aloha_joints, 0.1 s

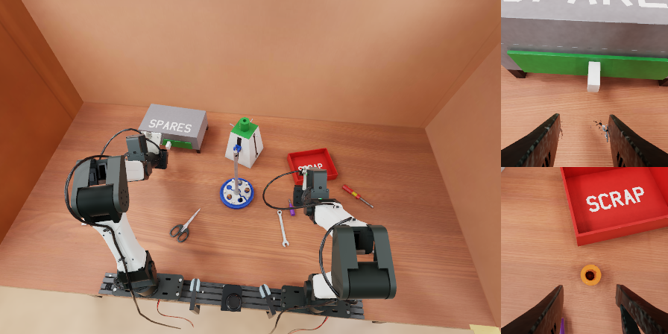R joints 7 83 33 -1 2 2, 343 -218 74, 63 3 -78, 6 -100 0, 45. L joints 13 108 51 16 12 10, 460 327 66, 76 -2 -64, -3 -100 -1, 41. Camera -132 -47 920, 55 3 -83, 9 -100 2
[0.219, 1.887, 0.890, 0.280, 0.201, 0.183, 0.44, 0.115, 1.443, 0.581, -0.024, 0.029, 0.034, 0.49]

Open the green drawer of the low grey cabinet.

[0.224, 1.915, 0.899, 0.277, 0.224, 0.202, 0.43, 0.115, 1.443, 0.581, -0.024, 0.029, 0.034, 0.50]
